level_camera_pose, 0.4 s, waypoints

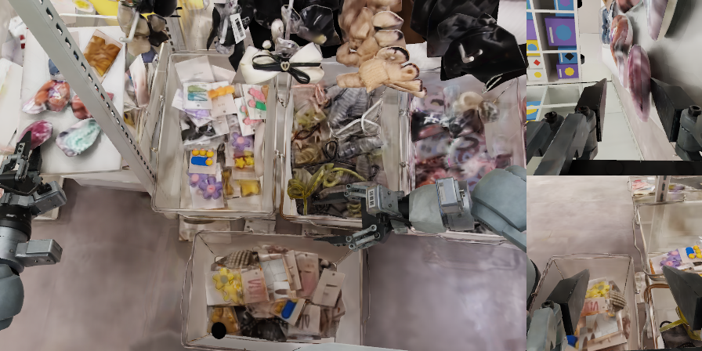R 95 811 207, -89 46 1, 2 0 100, 64. L -425 820 359, -4 22 98, 5 98 -21, 36. Camera 1082, 0 94 34, 100 0 0
R524703302411546501502500600064 L394705340496522598505598479036

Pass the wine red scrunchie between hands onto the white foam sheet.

L394703329497522598504598479036
